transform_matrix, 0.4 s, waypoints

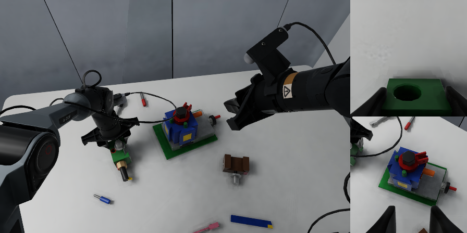R 283 -111 327, 52 36 -77, 58 -82 1, 28. L 383 181 38, 0 -1 -100, 27 -96 1, 49. Camera 10 48 710, 55 -8 -83, -14 -99 0
right matrix: 0.627 0.578 0.522 0.283 0.452 -0.816 0.361 -0.111 0.634 0.010 -0.773 0.327; gripper: 0.028
left matrix: 0.963 0.268 0.001 0.383 0.268 -0.963 -0.008 0.181 -0.001 0.008 -1.000 0.038; gripper: 0.049

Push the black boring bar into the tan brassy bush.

right matrix: 0.625 0.582 0.521 0.283 0.457 -0.813 0.360 -0.111 0.633 0.013 -0.774 0.327; gripper: 0.029
left matrix: 0.964 0.266 0.007 0.384 0.266 -0.964 -0.009 0.181 0.004 0.010 -1.000 0.033; gripper: 0.005
